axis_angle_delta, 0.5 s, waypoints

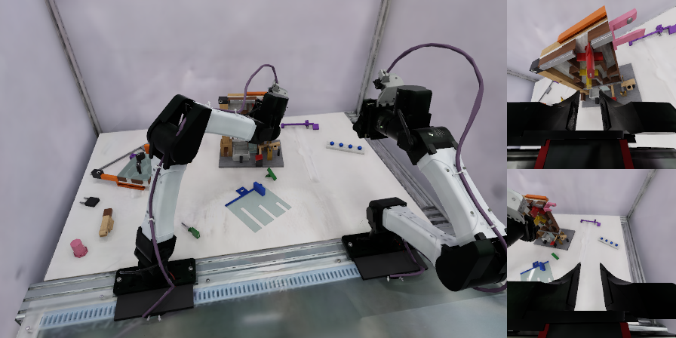R 212 -296 277, 97 5 -24, 5 -100 0, 38. L 416 -24 189, 97 -3 -25, -14 -88 -45, 39. Camera -472 137 727, 76 -14 -63, -17 -98 0

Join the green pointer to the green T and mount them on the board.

right position: 0.0 0.0 0.0; gripper: 3.9
left position: -0.4 0.0 0.7; rotation: -0.82 -0.53 0.23 1.5; gripper: 3.9
